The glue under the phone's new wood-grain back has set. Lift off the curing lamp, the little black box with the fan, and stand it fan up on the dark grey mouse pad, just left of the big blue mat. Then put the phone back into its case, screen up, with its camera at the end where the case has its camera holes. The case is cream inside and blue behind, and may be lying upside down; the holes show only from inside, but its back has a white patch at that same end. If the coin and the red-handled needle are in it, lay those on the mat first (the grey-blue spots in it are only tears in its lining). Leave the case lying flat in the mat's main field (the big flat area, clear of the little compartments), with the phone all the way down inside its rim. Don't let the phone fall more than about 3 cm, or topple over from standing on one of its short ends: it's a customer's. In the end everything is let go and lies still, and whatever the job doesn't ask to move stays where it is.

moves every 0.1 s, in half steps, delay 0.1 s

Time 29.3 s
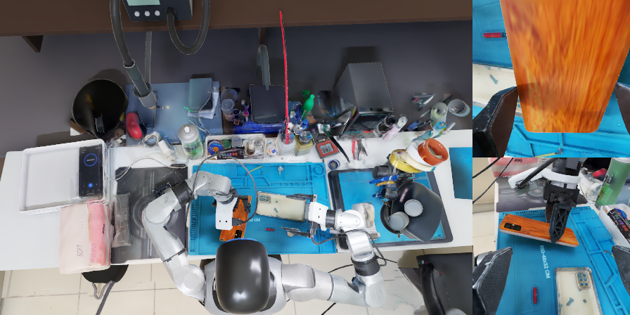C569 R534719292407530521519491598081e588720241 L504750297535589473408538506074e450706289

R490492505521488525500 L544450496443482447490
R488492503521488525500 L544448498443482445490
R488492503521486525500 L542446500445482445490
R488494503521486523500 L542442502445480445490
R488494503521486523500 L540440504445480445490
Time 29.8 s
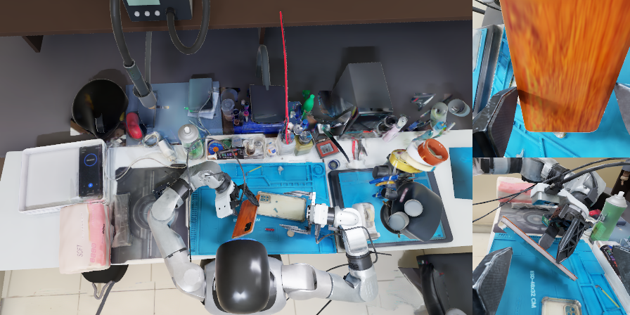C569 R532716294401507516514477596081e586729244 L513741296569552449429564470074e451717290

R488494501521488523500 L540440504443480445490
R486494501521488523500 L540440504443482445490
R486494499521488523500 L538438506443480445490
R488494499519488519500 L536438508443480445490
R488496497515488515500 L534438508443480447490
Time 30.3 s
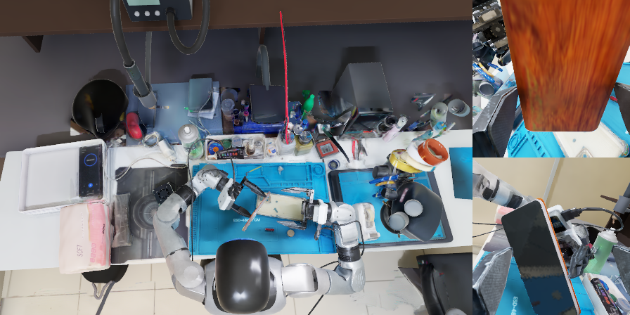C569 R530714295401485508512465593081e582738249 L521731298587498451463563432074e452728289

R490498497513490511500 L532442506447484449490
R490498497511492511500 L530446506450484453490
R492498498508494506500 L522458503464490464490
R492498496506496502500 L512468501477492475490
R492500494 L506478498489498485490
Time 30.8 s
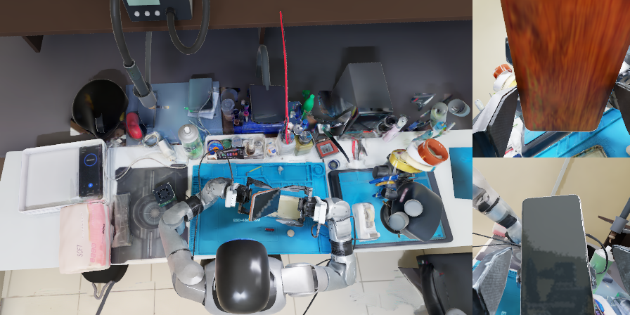C569 R529713296403477503512460591081e579742252 L526723300586460468488544411074e454736287

R492500494 L502486494494500492490
R492500494 L502490492498502494490
R492500494 L500490494
R494500494 L500492494
R496500496 L500494494
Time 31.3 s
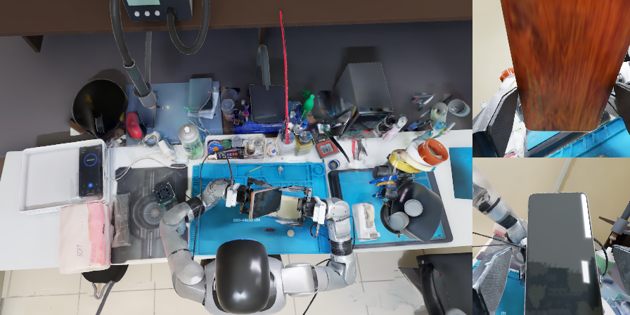C569 R529713295403478502511459590081e579742252 L527722300585458469489543410074e455736287

L500494494
L500496496
hold
hold
hold
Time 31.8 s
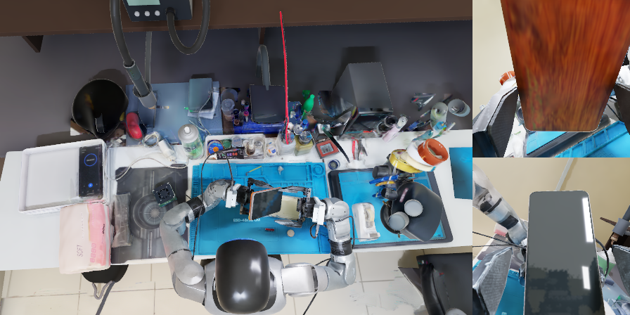C569 R528713295403478501511458590081e578743253 L527721299584456469490543410074e455737286

hold
R488498503
R476498507504500500500
R470504508
R471512511
R476514509
R480512509
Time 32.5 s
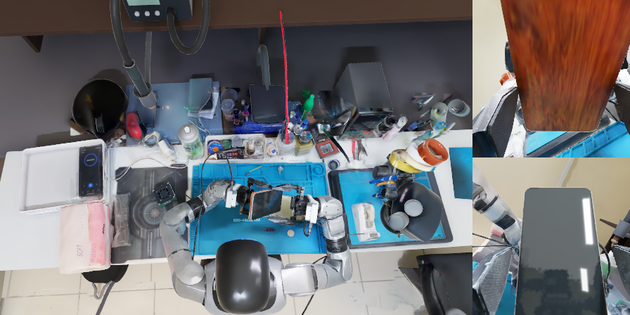C569 R523714297403477501511457589081e577744255 L527721299584456469490543410074e455737286

R488508505
R496504502
hold
hold
hold
R500500502500500500478
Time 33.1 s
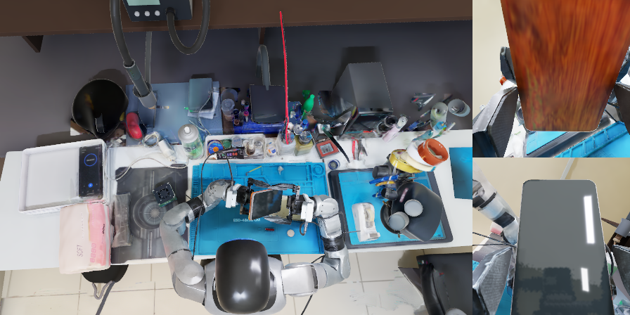C569 R521715297403478500510456589081e576745256 L527721299584456469490543410074e455737286

R500500502500500500478
R500500502500500500487
R500500502500500500487
R500500502500500500487
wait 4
L500500500500500500514
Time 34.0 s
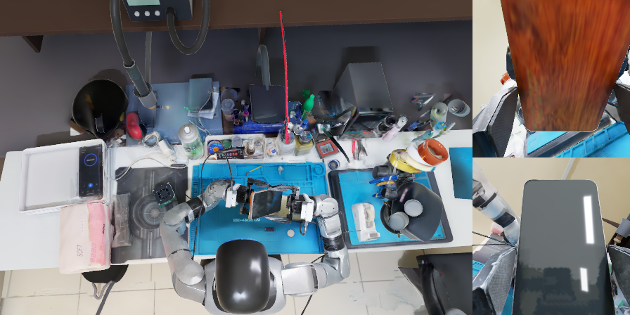C569 R521715297402478500510456589074e576744256 L527721299584456470490543410074e455737286

R502500500 L500500500500500500509
R516496495498502498490 L490508505500500500507
R531492490496502496490 L477520513
R544524500485506475490 L443510519496492498500
R547556514474510457490 L415498522494486494500
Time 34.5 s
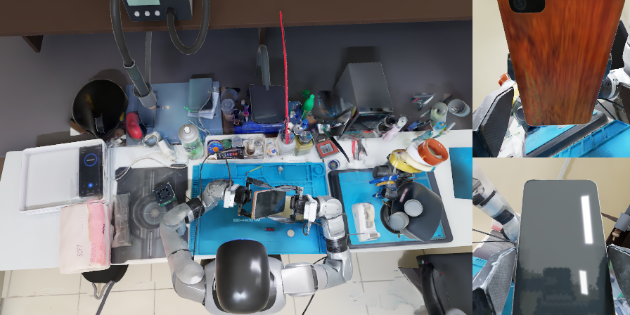C569 R525717297401484503510459591074e579741254 L523722300584456469490543410081e452737285

R553582527465516444490 L399480515495484490500
R554592531463518440490 L404470507495484488500
R556594531461518438490 L428474504495488490500
R556594531461518438490e524432507 L452480502494492492500e471500472
R556598531459518438490e519434517 L478490503496496494500e489506483
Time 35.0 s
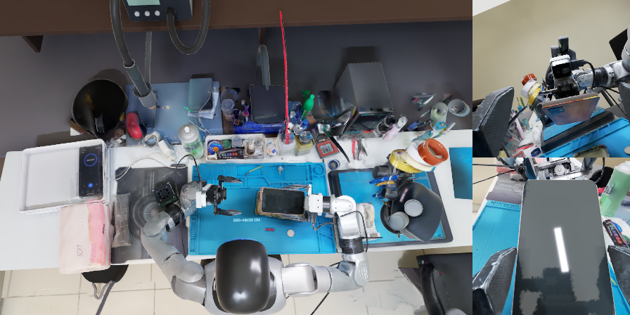C569 R537737303406532513508484598074e585731252 L504718301583449479502541409081e441736278

R556598531459520438490 L490496503
R539598522468516452490 L498500504
R523600511476512465490 L498504502
R506580500487506481490 L498506504
R498558498495502490490 L498506504
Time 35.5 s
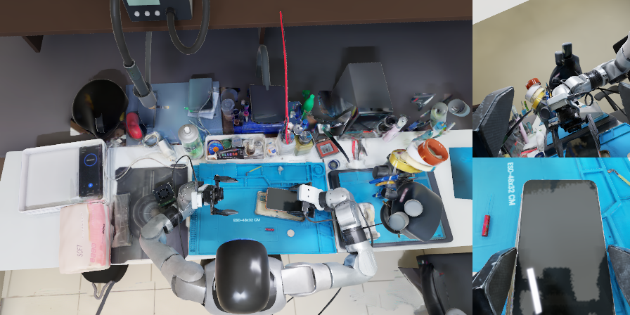C569 R544758307424564510515502599074e586725256 L503717301583448480504541409081e440736277

R498526500 L498504504
R502508500 L498504504
R504498502
R502494504
R502494504
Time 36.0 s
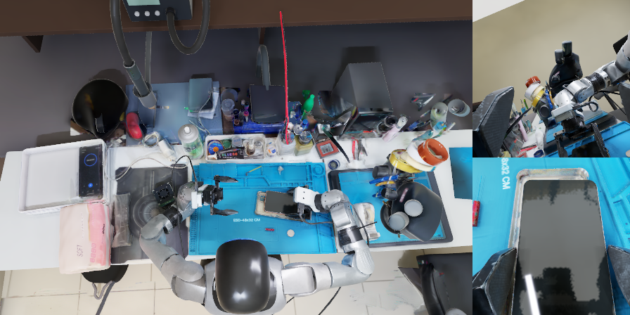C569 R543762307425565509515503599074e586727257 L503718302583448481504540409081e440736277

R502494502
R502496502
R502496502
hold
hold
hold
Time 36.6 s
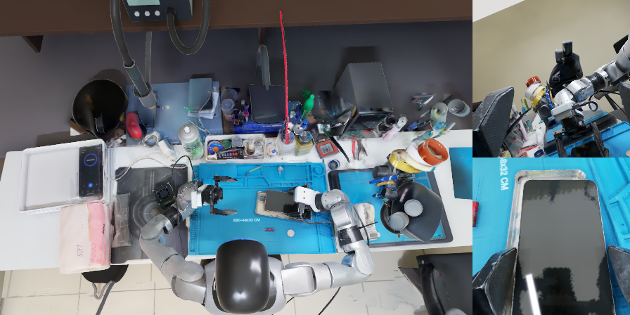C569 R544761307425565510515502599074e586727257 L503718302583448481504540409081e440736277

hold
R490502497
R478502493502502498490
R467504488
R461506484504500498490
R470502490
R480504491
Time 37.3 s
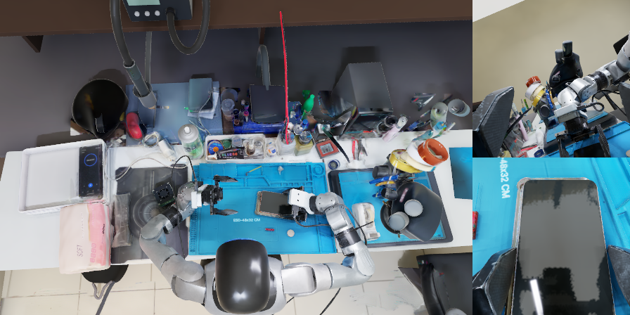C569 R538762305426566513516499599074e586727256 L503718302583448481504540409081e440736277

R490504495
R492506496
R494506498
R494506498
R496506498
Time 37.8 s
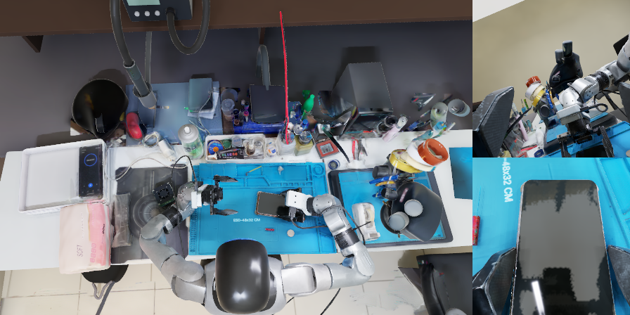C569 R537763305426566513516499599074e586727256 L503718302583448481504540409081e440736277

R496506500
R496506500
R496506500
R496504500
R496504500
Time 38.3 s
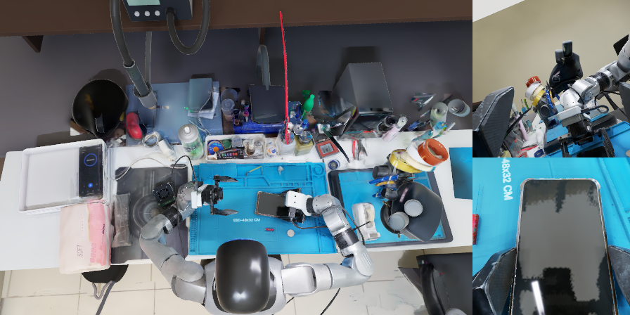C569 R537764305426566512516499599074e586727256 L503718302583448481504540409081e440736277

R496502500
R496502500
R496502500
R498504498
R498502498
hold
R498502498498500502514
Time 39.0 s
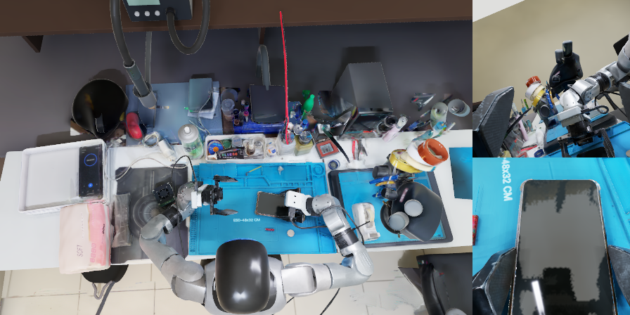C569 R537764305426566512515499599074e586728256 L503718302583448481504540409081e440736277

R498502498500500500509
R500502498498500500506
R500502496
R502504496
R502502496
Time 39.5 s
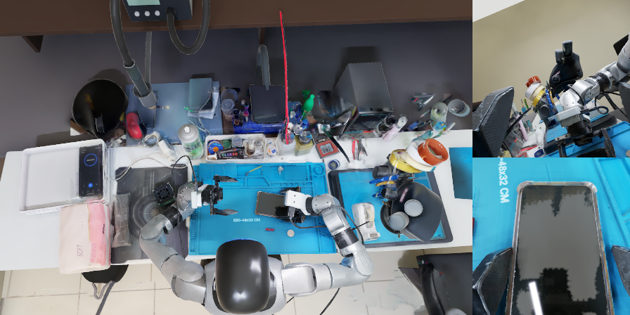C569 R537764306426566514516498599081e586727256 L503718302583448481504540409081e440736277

R502488496
R502474496
R508446498
R514422501
R514430501
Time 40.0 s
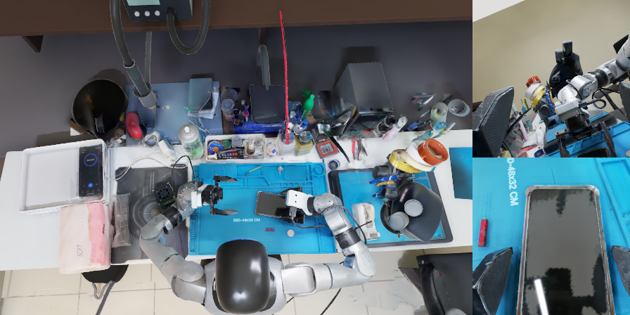C569 R539757304427567511515501599081e586724256 L503718302583448481504540409081e440736277

R510442503506502504500
R506466506506502504500
R504480506
R500488508
R502490508
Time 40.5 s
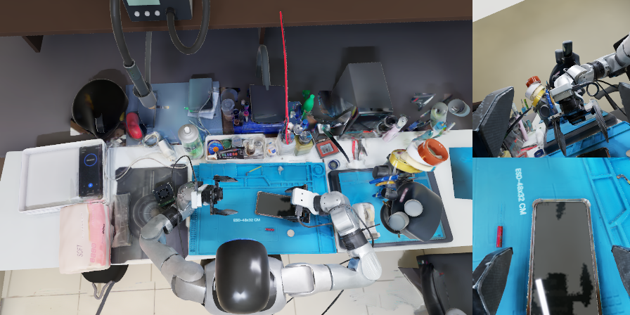C569 R540751304426566512516500599081e587720254 L503718302583448481504540409081e440736277

R500492508
R502492508
R502492506
R502494504
hold
hold
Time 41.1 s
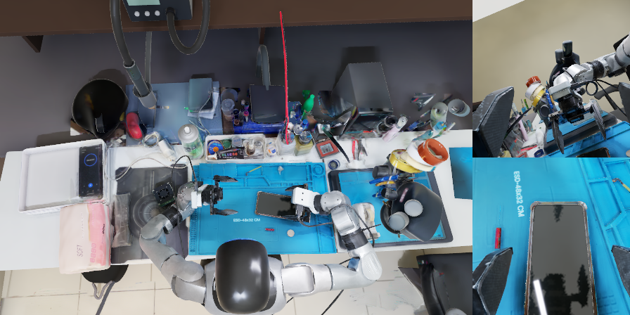C569 R540750304425565513516499599081e588720254 L503718302583448481504540409081e440736277

hold
hold
hold
hold
hold
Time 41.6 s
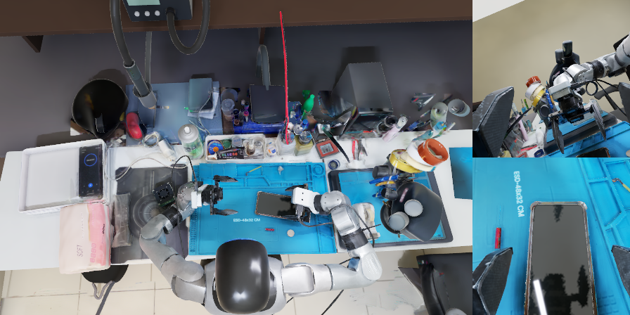C569 R540750304425565513516499599081e588720254 L503718302583448481504540409081e440736277

hold
hold
hold
hold
hold
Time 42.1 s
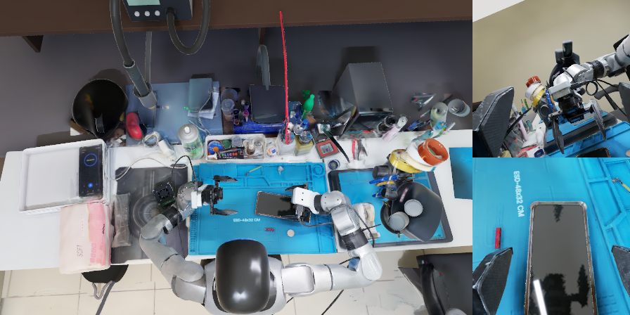C569 R540750304425565513516499599081e588720254 L503718302583448481504540409081e440736277

hold
hold
hold
hold
hold
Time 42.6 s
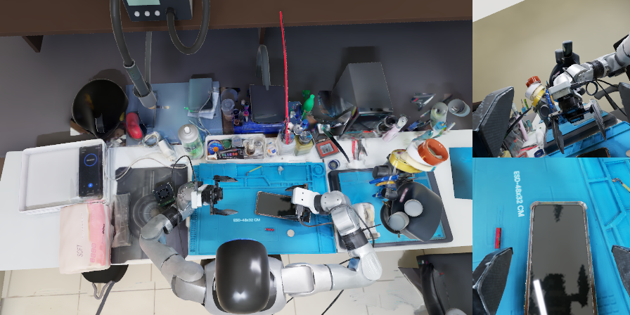C569 R540750304425565513516499599081e588720254 L503718302583448481504540409081e440736277

done
